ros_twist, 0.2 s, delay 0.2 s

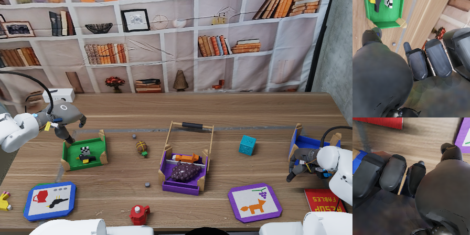R 441 -381 72, -19 16 -97, -82 52 25, 42, tips -63 -138 232, -62 -193 232, -28 -136 138, -7 -141 132, 7 -152 120. L 546 383 228, 29 21 -93, 93 -28 23, 50, tips -70 137 222, -70 198 222, -32 148 126, -15 158 120, 5 162 111. Camera -182 47 963, 73 -2 -68, -4 -100 -1

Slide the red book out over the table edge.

right_twist: {linear: {x: -0.023, y: -0.130, z: -0.027}, angular: {x: -0.01, y: 0.07, z: -0.28}}
right_gripper: {position: 0.041}
right_thumb: {thumb_x: 0.000, thumb_y: 0.000, thumb_z: 0.000}
right_index: {index_x: 0.000, index_y: 0.000, index_z: 0.000}
right_middle: {middle_x: 0.000, middle_y: 0.000, middle_z: 0.000}
right_ring: {ring_x: 0.000, ring_y: 0.000, ring_z: 0.000}
right_little: {little_x: 0.000, little_y: 0.000, little_z: 0.000}
left_twist: {linear: {x: 0.000, y: 0.000, z: 0.000}, angular: {x: 0.00, y: 0.00, z: 0.00}}
left_gripper: {position: 0.052}
left_thumb: {thumb_x: 0.000, thumb_y: 0.000, thumb_z: 0.000}
left_index: {index_x: 0.000, index_y: 0.000, index_z: 0.000}
left_middle: {middle_x: 0.000, middle_y: 0.000, middle_z: 0.000}
left_ring: {ring_x: 0.000, ring_y: 0.000, ring_z: 0.000}
left_little: {little_x: 0.000, little_y: 0.000, little_z: 0.000}
